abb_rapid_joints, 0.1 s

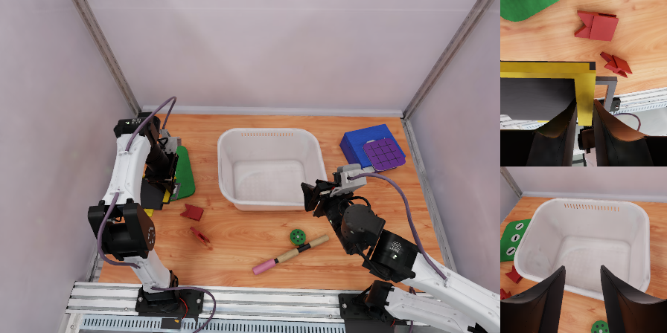R joints 59 53 53 -9 39 17, 246 -90 318, 93 34 -13, 31 -93 -19, 37. L joints 6 104 100 -87 8 12, 294 320 177, 0 -15 -99, -10 -98 15, 16. Camera -89 48 970, 51 3 -86, 3 -100 -1
T_ROB_R: MoveAbsJ [58.6,52.9,52.6,-9.0,38.5,16.9], vmax, fine, tool0;
T_ROB_R: g_MoveTo 37.0;
T_ROB_L: MoveAbsJ [5.9,103.6,100.2,-87.3,8.4,11.7], vmax, fine, tool0;
T_ROB_L: g_MoveTo 15.8;

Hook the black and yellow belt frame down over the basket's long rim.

T_ROB_R: MoveAbsJ [64.3,57.9,50.5,6.3,44.1,12.8], vmax, fine, tool0;
T_ROB_R: g_MoveTo 37.6;
T_ROB_L: MoveAbsJ [3.5,101.0,105.3,-90.3,16.3,-5.6], vmax, fine, tool0;
T_ROB_L: g_MoveTo 0.0;
